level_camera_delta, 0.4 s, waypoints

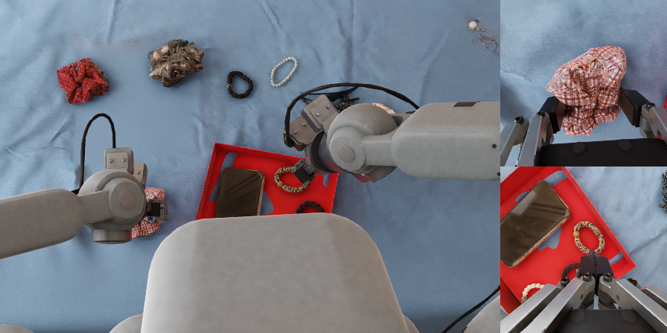R 93 1236 469, -18 96 19, 74 0 67, 0. L -199 1312 410, 0 98 21, 100 0 1, 57. Camera 1327, 0 93 36, 100 0 0

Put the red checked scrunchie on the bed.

R492527506500500500500 L500491498500500500543
